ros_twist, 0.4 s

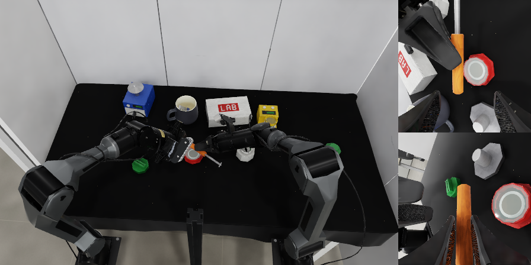R 305 -8 107, 9 87 -48, 41 -47 -78, 15. L 289 54 137, 36 -45 -82, -68 47 -56, 57. Camera -243 -19 961, 58 1 -81, 2 -100 0

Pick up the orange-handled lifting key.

right_twist: {linear: {x: -0.009, y: 0.005, z: 0.000}, angular: {x: 0.03, y: 0.02, z: 0.00}}
right_gripper: {position: 0.001}
left_twist: {linear: {x: 0.000, y: 0.004, z: 0.001}, angular: {x: 0.02, y: -0.03, z: 0.00}}
left_gripper: {position: 0.056}
